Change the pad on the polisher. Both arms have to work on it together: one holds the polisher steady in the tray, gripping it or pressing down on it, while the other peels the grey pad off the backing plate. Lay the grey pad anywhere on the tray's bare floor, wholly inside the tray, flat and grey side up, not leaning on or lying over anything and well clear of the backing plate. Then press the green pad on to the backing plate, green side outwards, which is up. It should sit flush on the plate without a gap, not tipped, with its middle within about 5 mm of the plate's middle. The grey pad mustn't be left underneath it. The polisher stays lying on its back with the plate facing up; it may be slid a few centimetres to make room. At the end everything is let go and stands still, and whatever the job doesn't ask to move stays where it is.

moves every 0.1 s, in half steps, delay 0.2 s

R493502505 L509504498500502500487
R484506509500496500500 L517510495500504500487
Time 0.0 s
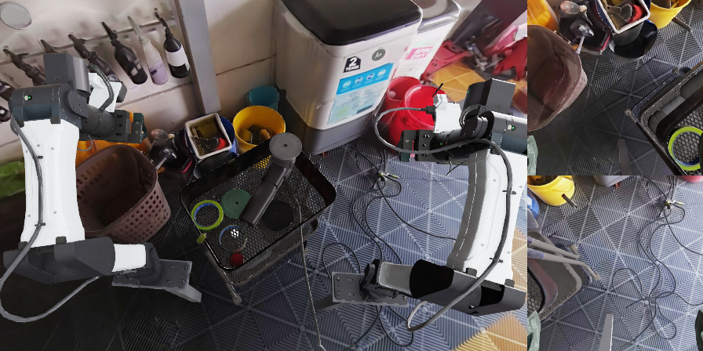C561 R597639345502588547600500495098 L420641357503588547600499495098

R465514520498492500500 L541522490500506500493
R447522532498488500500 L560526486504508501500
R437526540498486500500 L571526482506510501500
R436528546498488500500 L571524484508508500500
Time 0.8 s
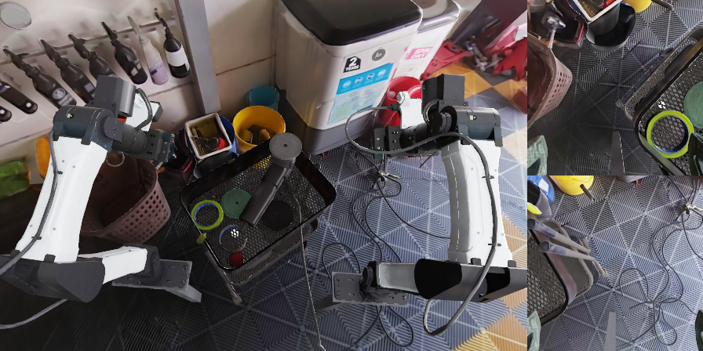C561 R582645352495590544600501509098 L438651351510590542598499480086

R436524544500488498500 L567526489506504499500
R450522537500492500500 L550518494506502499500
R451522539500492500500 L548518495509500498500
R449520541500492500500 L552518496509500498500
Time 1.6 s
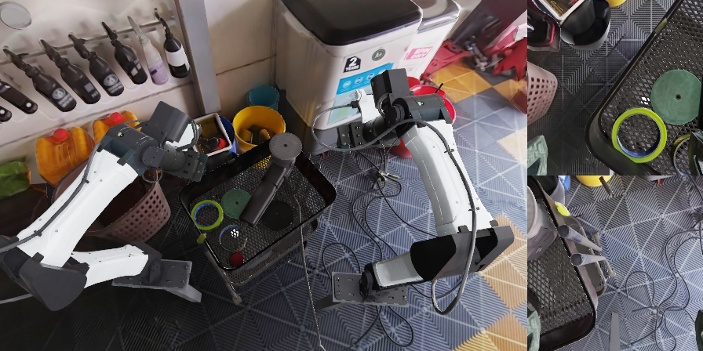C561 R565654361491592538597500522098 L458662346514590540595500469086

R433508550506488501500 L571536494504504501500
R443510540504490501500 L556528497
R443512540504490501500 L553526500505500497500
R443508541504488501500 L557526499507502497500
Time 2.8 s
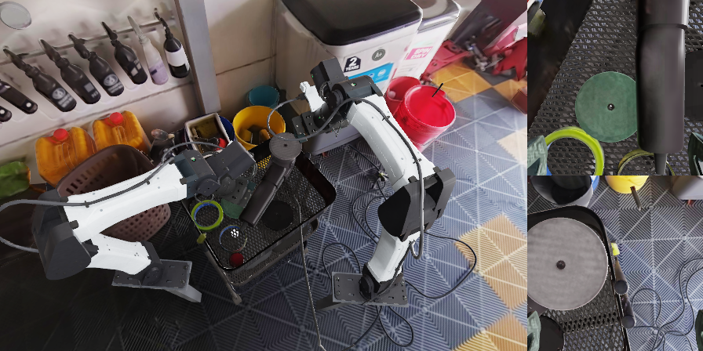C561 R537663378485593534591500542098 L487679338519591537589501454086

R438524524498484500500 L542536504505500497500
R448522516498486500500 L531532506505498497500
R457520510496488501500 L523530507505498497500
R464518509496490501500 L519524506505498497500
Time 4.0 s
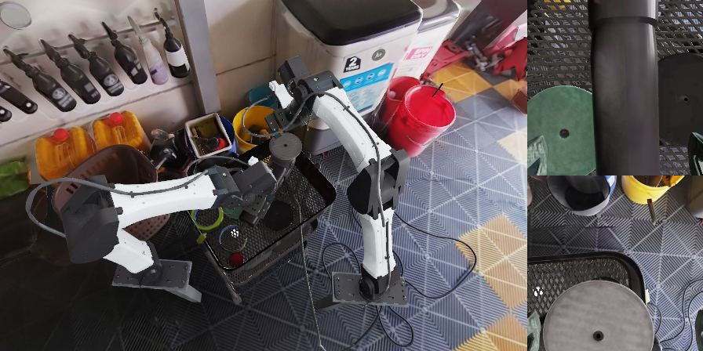C561 R521671387482593531585499552098 L499693337521590537587500451086

R480508506 L501508504
R483508505 L499506504
R483506503 L500504502
R483506503 L500504502
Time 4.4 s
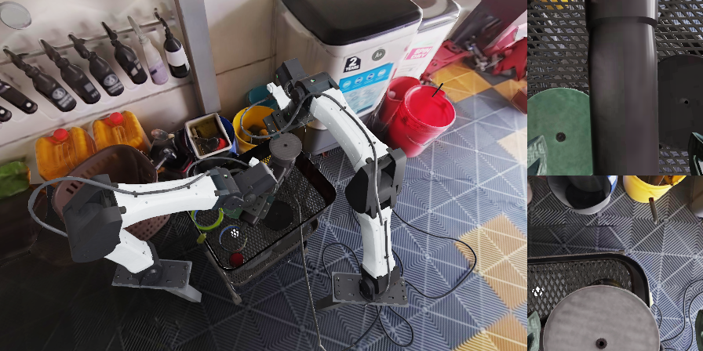C561 R520673387482594530585499553098 L499694337522590537587499451086

R485506503 L498504502
R485506503 L497504504
R485506503 L497504504
R485506503 L497504504
R485506503 L497504504
R485506503 L497504504
R485506503 L498504502
R487504502
R492500500
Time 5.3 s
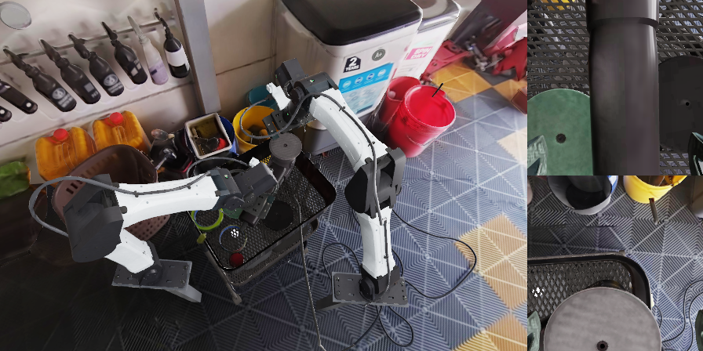C561 R519673387482594530585499553098 L499694338521590538588500452086

R496496501
R498496502
R498496502
hold
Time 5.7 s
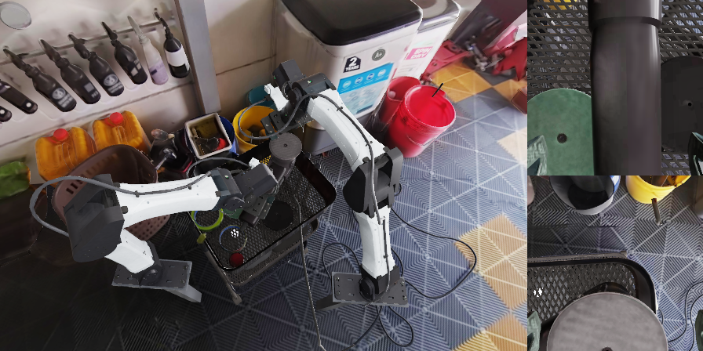C561 R518674387481594530584500554098 L499694338520590539588501452086

hold
R498502500 L501502496
R496508497 L503504495
R493518493504500503500 L504514491
R493530486 L506520491
R495526485505500503500 L503528495
R495498495513500507500 L504530499
R498478502516502509500 L504530503
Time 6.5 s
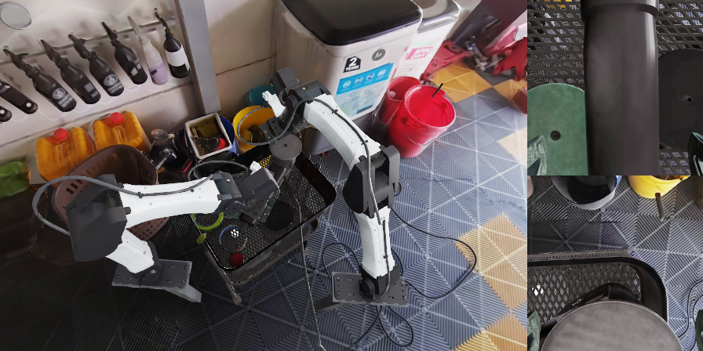C561 R517682386482595527584500554098 L499697336520590538588501452086

R499472506514502509500 L505530503
R502478502511502506500 L507526504
R504484499507502504500 L507522504
R507484495505502503500 L507512504
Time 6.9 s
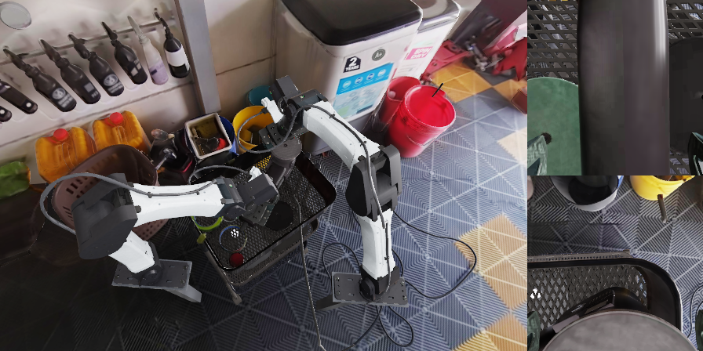C561 R516685386481594529584500555098 L499703335519591538588502452086

R508478491505502503500 L507508504
R511476488 L507508504
R513474484504502501500 L505508503
R513470484 L502506502
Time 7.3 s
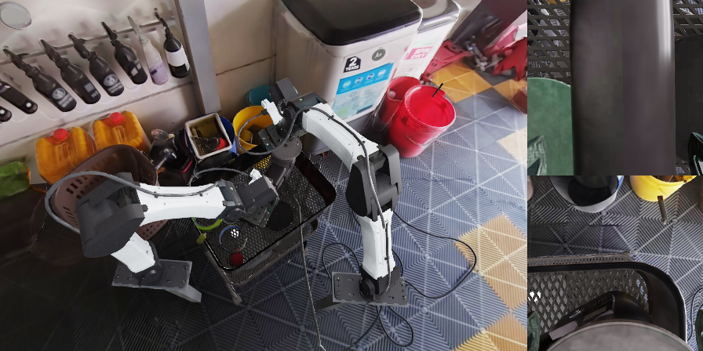C561 R516688386481594529584500555098 L499706336520590538588501452086

R511468486
R513472484
R513472484502502500500
R513474484
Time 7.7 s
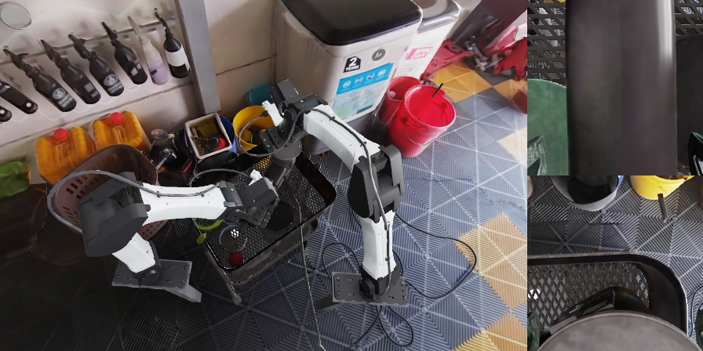C561 R517688385481594529584500555098 L499707336520590539588501452086

R513474484
R513474484
R513474484
R513474486
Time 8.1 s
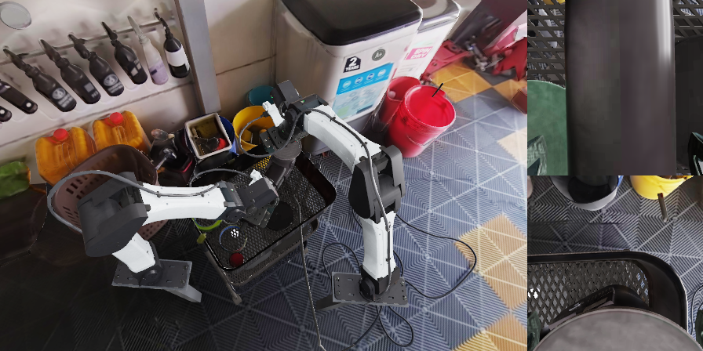C561 R517688384481594529584500555098 L500707336520590539588501452086

R513474486
R513474486
R510476490
R508482491
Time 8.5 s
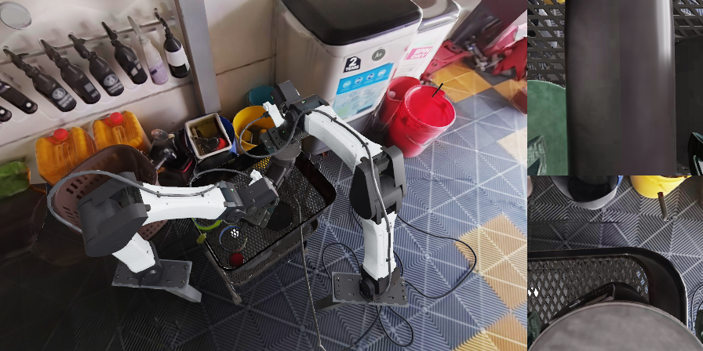C561 R518687383481594529584500555098 L500707336520590539588501452086

R508488491
R508488491
R507490493
R507490493
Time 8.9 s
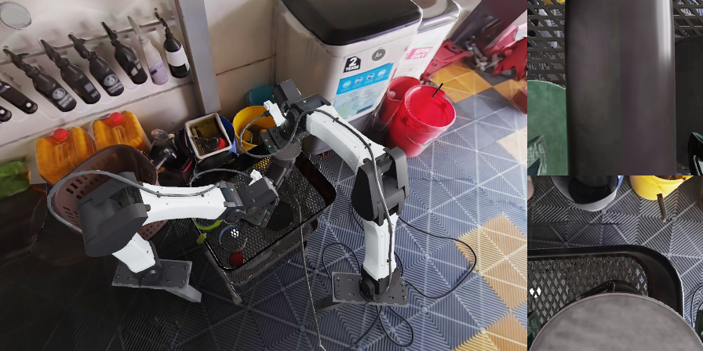C561 R518686383480593530584500554098 L500707336520590539588501452086

R507490495
R507490495
R507490495
R507490495
R507490495
R505490495
R505494497
hold
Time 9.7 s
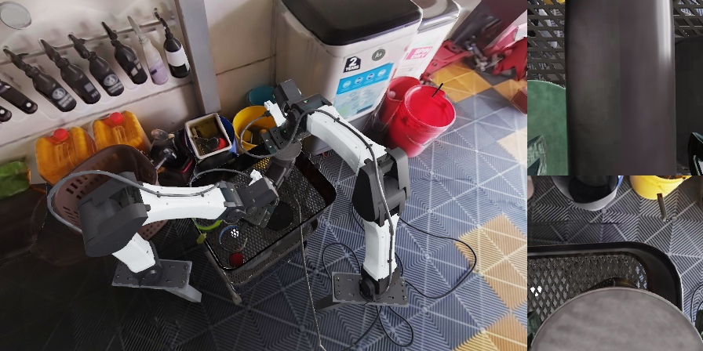C561 R518685382480593530584500554098 L500707336520590539588501452086

R502504498
R502504500
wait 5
R502502500498500500489 L502500500500500500460
R502502500498500500489 L502500500500500500460
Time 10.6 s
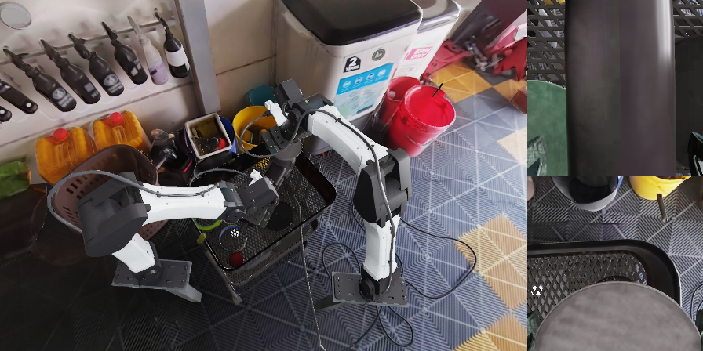C561 R519684382480593530584500554098 L500707336520590539588501452086

R502502500500500500491 L502500500500500500460
R502502502500500498492 L500500500502500500460
R502502500500500498492 L500500500502500500460
L500500502502500500460
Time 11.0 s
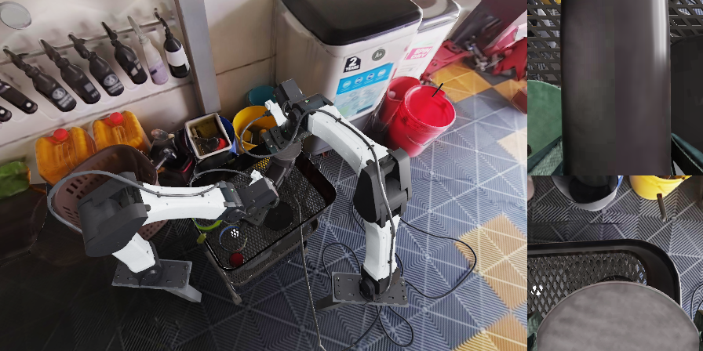C561 R519684382480593530584500554096 L500707336521590538588500452059

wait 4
R500500500502500500490
R502498500504500503490
R502492500509500506490
R502488500514500509490
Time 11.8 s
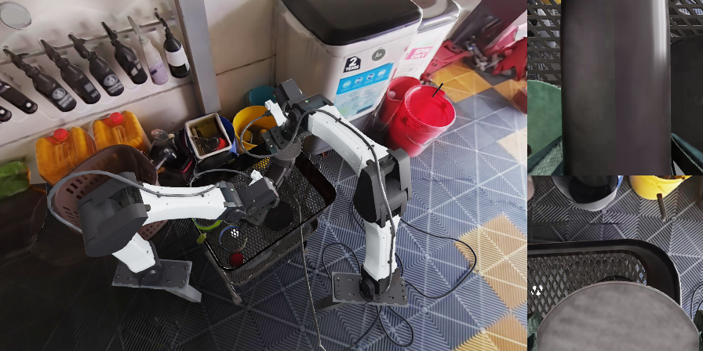C561 R519684382480593530584500554096 L500707336521590539588500452059

R500480500518500512490
R499470504520500512490
R498462502520500512490
R498452502520500510490
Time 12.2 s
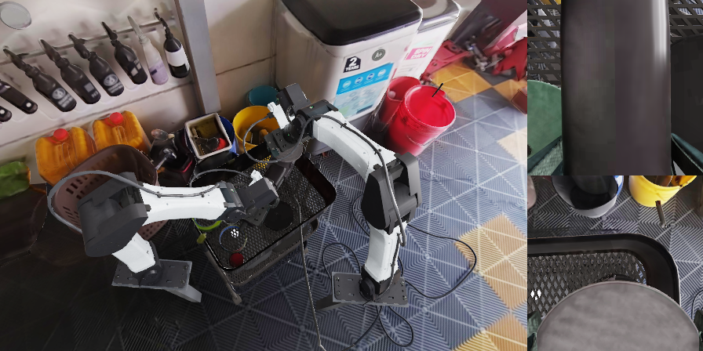C561 R520683380478591534584500554096 L500707336521590539588501452059

R504450489521500508490
R509458473520502504490 L502500500500498500490
R519472457518502500490 L504500499500494500490
R522480449519504498490 L506500499500490500490
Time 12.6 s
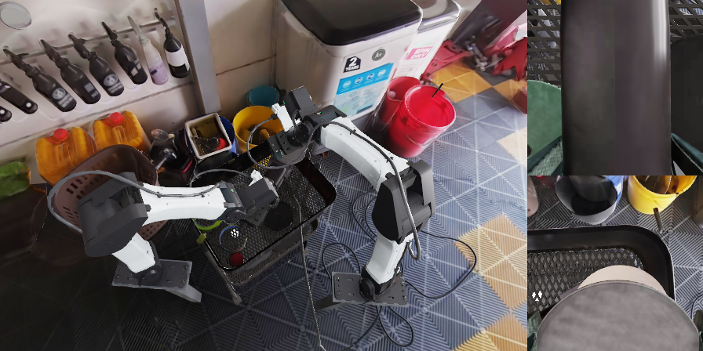C561 R522679376476589539584499554096 L500707336521590539588501452059

R523484447519504498490 L510500500500484500490
R522482449519504498490 L512498500500478500490
R522482451519504498490 L514496501498476502490
R521484457517504497490 L514496503498474502490
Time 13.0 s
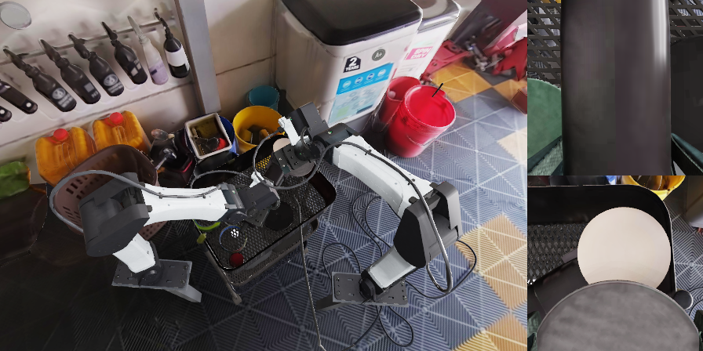C561 R527678365478587544584494554096 L501707335520589540589501454059

R513488474515504499490 L509496504498480502490
R509496484514504501490 L507498506500480500490
R509504487512506500490 L505498507500480500490
R506506489510504500490 L504498509500480502490
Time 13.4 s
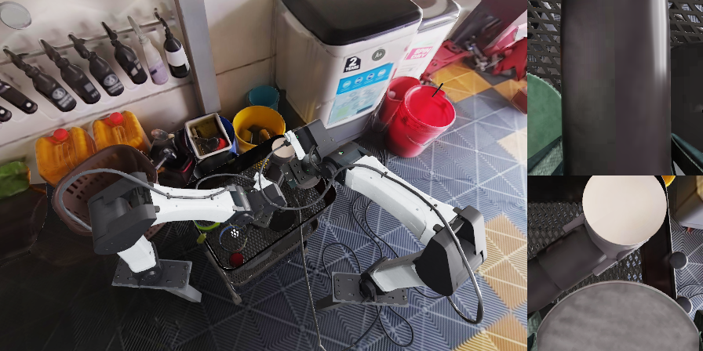C561 R531676356481585549584488553096 L503707334517590541592500461059

R500504498510504502490 L500498510500484502490
R495504505509502504490 L498498510501488504490
R494510507507502504490 L496498511501492504490
R492510509507502504490 L496498511501492504490
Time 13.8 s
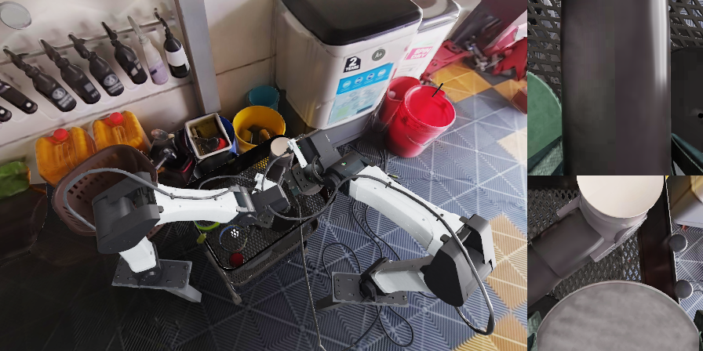C561 R533679352483585551584486552096 L504707333516590541594499465059

R490508510507502506490 L496498511501496504490
R489506512509502506490 L496498511501500504490
R489504512507500506490 L496498511
R489498512507500506490 L496498511501504504490
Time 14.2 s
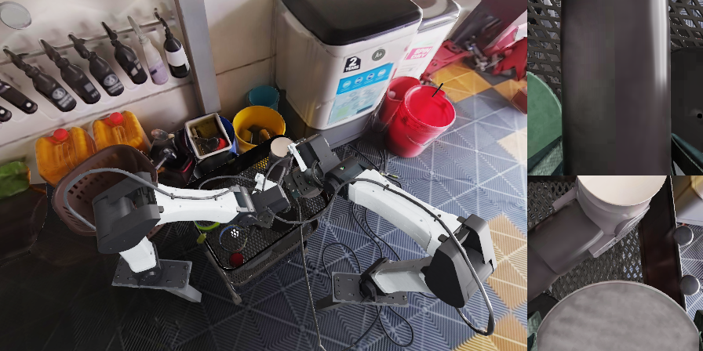C561 R534682351484585551585486551096 L504707333516590541594499465059

R489492514507500506490 L496498511501506504490
R489492512507500504490 L496498511502506502490
R490494510507500504490 L496498511
R490494510505500503490 L498498510
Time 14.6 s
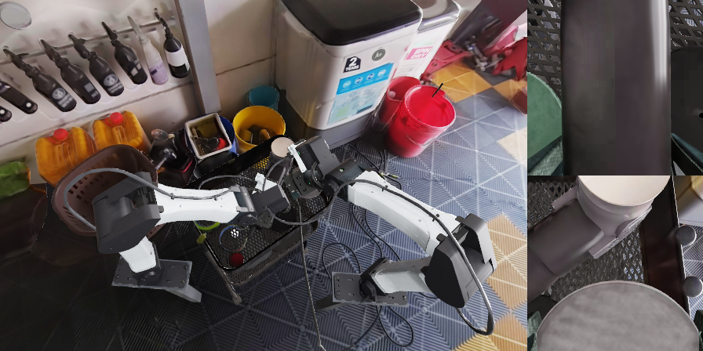C561 R534683352483584551585486551096 L504707334515590541593500464059

R492494511505500503490 L498498510
R492494511505500503490 L500498508
R492494511505500503490 L500498508
R492494511505500503490 L500498508
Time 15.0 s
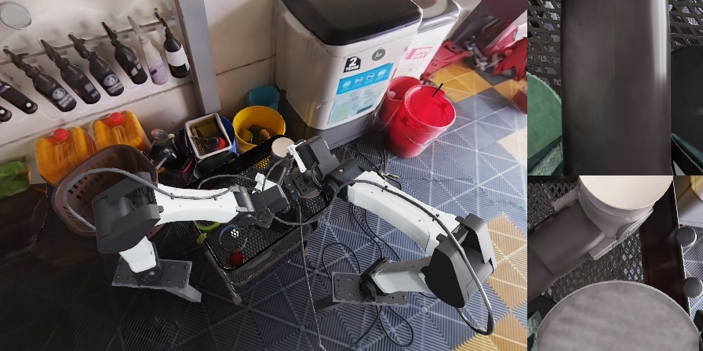C561 R534683352483584552585486551096 L504707334515590542593501463059

R492494511505500503490 L500498508
R492494511505500503490 L500498508
R492494509 L500498508
R495496505 L500498508
R497498504 L500498508
L501498506
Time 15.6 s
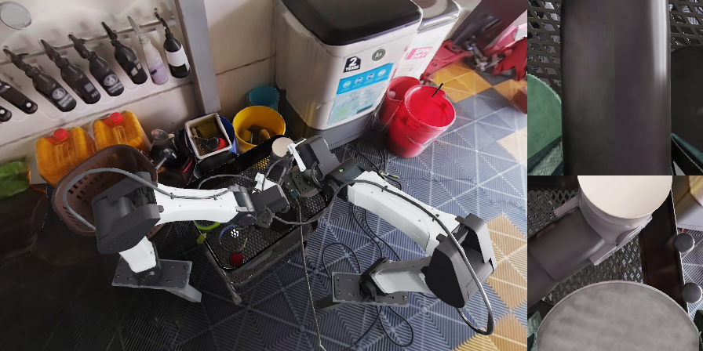C561 R533682353482583553585486551096 L504707334515590542593502462059

L501498506
R498508500 L501498506
R500514500 L501498506
R500532498 L501498506
R502544498 L501498506
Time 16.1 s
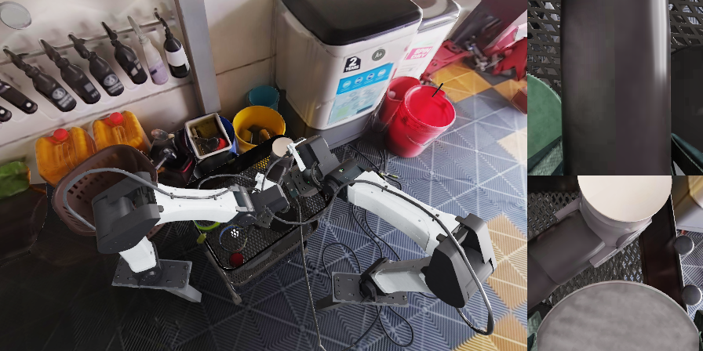C561 R533682353482582554585486550096 L503707334515590542593502462059

R502552500 L501498506
R497552504 L503496507
R494550507 L503496507
R494552509 L503496507
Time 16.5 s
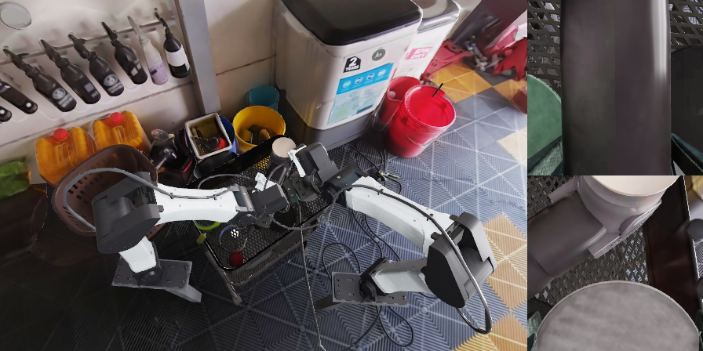C561 R534689352482583553585485551096 L503707334515590541592502462059

R494554507 L501498506
R494552507 L503496507
R496546509 L503496507
R496540511500500498490 L503496507
